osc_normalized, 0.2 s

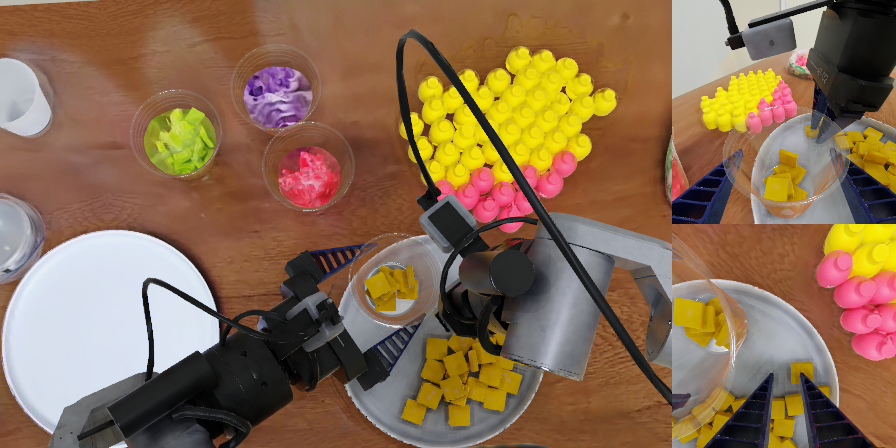R 279 -153 29, 19 13 -97, 57 -82 0, 29. L 284 -64 71, 48 -86 -20, -87 -48 0, 88. Camera 174 5 1003, 19 -1 -98, -8 -100 0

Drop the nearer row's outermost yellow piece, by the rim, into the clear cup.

[0.016, -0.028, 0.006, 0.000, 0.000, 0.000, 0.45, 0.000, 0.000, 0.000, 0.000, 0.000, 0.000, -0.57]
